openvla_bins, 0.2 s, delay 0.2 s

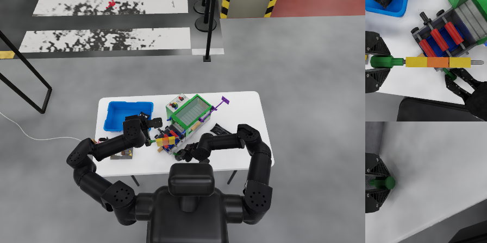R -30 224 1418, -42 19 89, -50 77 -40, 22. L -201 118 1259, 5 46 88, 17 87 -46, 24. Camera 1377, -1 -47 -88

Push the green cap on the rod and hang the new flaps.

147 115 104 140 121 113 20 128 128 128 128 128 128 19
